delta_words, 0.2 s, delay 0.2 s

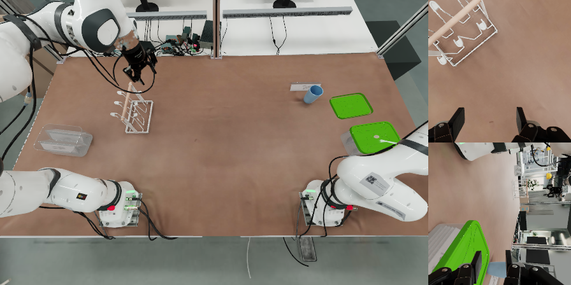R 897 752 246, -91 25 33, -22 -97 13, 35. L -295 581 526, 3 100 3, 62 -4 78, 71. Camera 936, -1 94 35, 100 1 0

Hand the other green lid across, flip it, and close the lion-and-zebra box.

R left 3 up 34 away 61 tipaway 7 ccw 16 tipright 15 open 1 L right 0 close 1
